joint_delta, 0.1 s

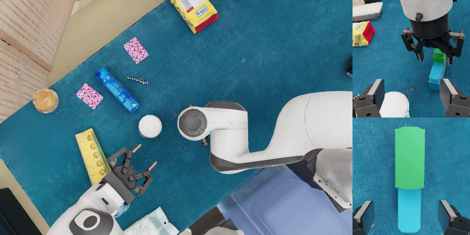R joints 12 17 28 -131 -20 138 114, 391 75 92, -2 -12 -99, -97 23 -1, 64. L joints -18 -11 49 -146 -51 107 103, 402 272 245, 19 -84 -51, -98 -11 -18, 57. Camera 362 183 1224, 8 -5 -100, -57 -82 -1

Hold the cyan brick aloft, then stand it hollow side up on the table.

R515554474499461545529501 L500500500500500500500501
